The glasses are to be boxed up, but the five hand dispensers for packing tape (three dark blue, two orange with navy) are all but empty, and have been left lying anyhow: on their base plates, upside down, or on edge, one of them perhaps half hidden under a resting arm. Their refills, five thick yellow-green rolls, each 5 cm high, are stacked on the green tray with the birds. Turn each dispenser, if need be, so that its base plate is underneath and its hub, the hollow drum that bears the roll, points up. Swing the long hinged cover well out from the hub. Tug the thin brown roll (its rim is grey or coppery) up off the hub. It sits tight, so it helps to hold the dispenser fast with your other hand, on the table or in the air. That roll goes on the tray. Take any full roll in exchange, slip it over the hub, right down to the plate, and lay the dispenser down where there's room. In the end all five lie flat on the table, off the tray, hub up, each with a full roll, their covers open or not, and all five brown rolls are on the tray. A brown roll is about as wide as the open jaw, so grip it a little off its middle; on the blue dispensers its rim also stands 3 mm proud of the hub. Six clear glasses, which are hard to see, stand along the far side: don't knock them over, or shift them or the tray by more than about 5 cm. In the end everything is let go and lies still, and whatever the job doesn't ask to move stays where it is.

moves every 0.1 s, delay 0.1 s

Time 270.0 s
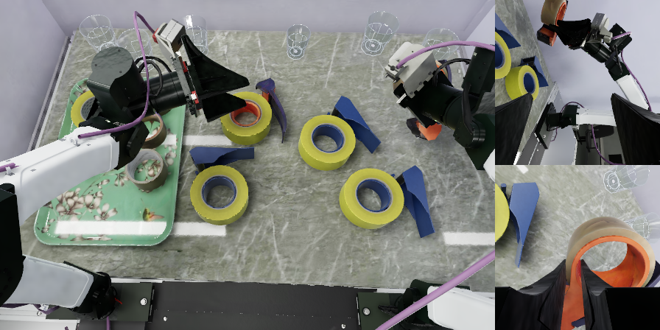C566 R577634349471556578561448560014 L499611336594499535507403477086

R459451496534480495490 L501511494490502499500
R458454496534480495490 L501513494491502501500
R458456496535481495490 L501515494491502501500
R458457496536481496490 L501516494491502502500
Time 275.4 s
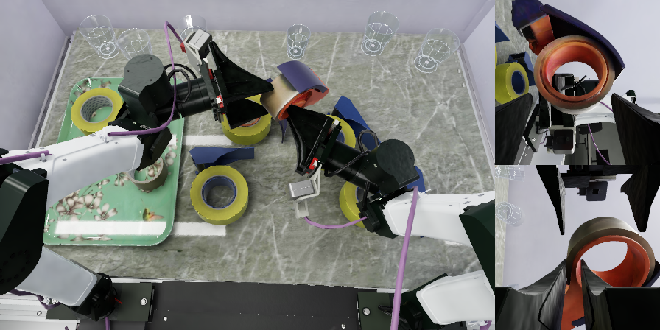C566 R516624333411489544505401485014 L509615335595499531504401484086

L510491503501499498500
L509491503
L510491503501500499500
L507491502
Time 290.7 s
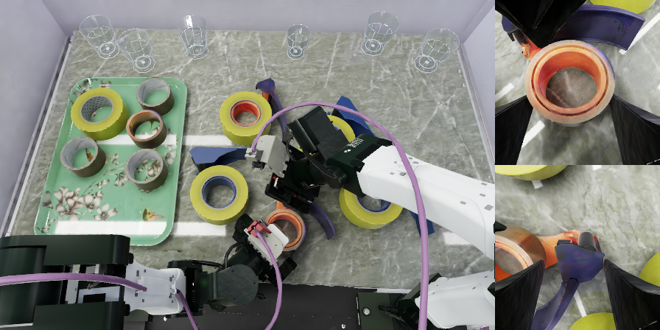C566 R520669309451586512529503596065 L517670286567531567570500429082

R492501508
R493498509503501501500
R493496508503501502500
R493496508503501502500
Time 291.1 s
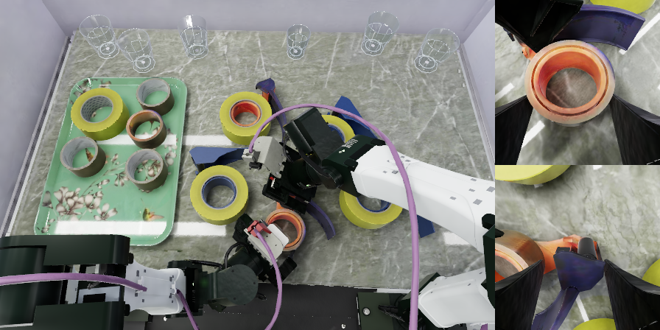C566 R520670309451586512529503596065 L517670286567531567570500429082

R493496508503501502500
R494497507503501501463
R495497505502501501463
R497498503501501500473
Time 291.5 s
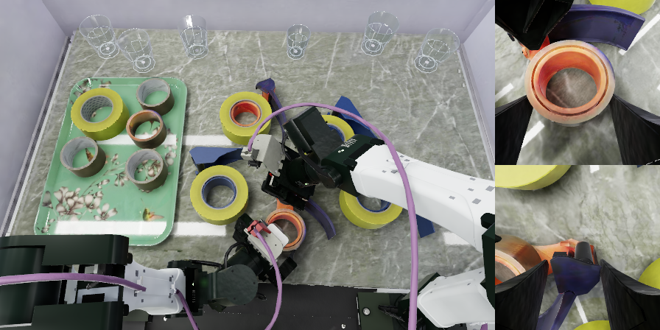C566 R519670311450586514529501596050 L517669286567531567570500429082

R497499500500500501484
R497499500500500501484
R498498500500500501484
R503503501500500498490
R509508501501500495490
R509508501501500495490 L505492501501499496490
R509508501501500495490 L509484502501499493490
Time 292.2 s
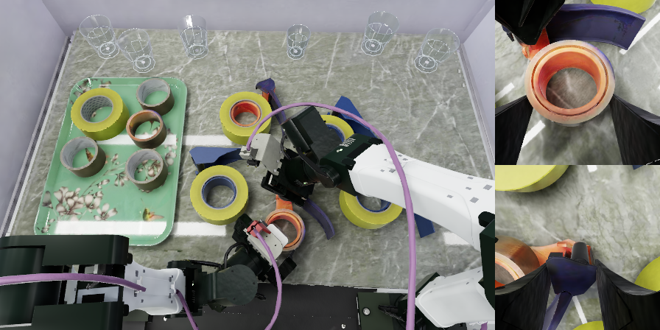C566 R518670312451586515529501596045 L516670286567531567571501429082

R508507500501500495490 L511477503502498490490
R509507500501500495490 L513470504502498487490
R509507500501500495490 L514465504502498487490
R509507500501500495490 L514459504502498486490
R509507500501500495490 L512455503502498488490
R510508500501500495490 L511452503502498490490
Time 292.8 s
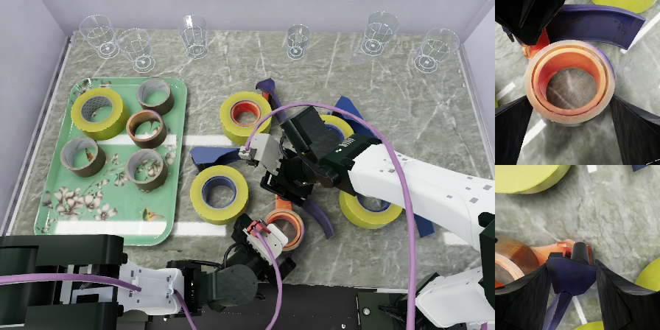C566 R518670312451586515529500596045 L516669286567532567571501429082

R511509500501500495490 L509451501501499492490
R507505498 L502469497499500502490
R506505496 L499482491498501508490
R505505496 L494490487498501511490
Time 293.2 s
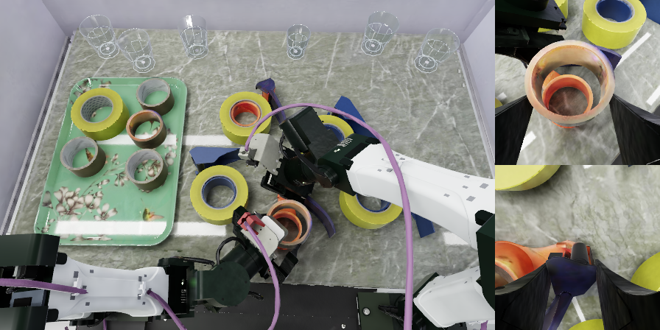C566 R519670313454587517530497595045 L518653286569523568571494430082

R505505495 L492501488499501512490
R504505495 L491505489499500512490
R504505494 L492507493499499511490
R504505494 L494504494499499509490
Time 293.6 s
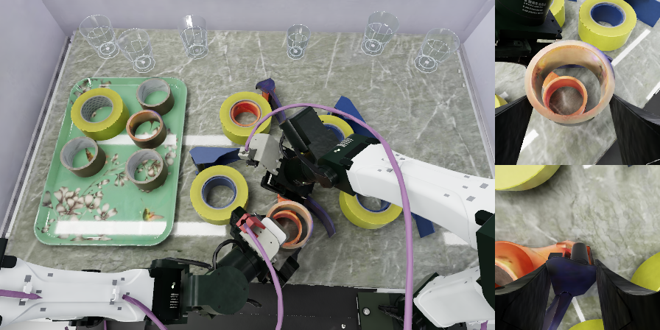C566 R519671313454587517530497595045 L517648283570526567570496429082

R505505495 L496499494499499507490
R505504495 L498501496499499506490
R502502495498499500490 L499504497499499506490
R500500494497499501490 L498507498499499506490
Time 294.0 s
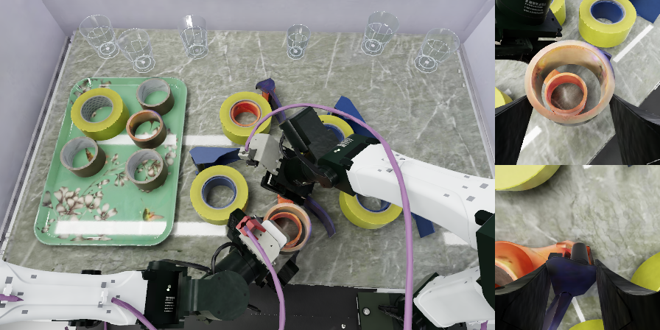C566 R519671313453587517530497595045 L516647282569527567570498429082

R497498494497499503490 L498507498499499506490
R497498494497499503490 L499506498499499505490
R497498494497499503490 L500505499500499504490
R497498494497499503490 L500504499500499504490
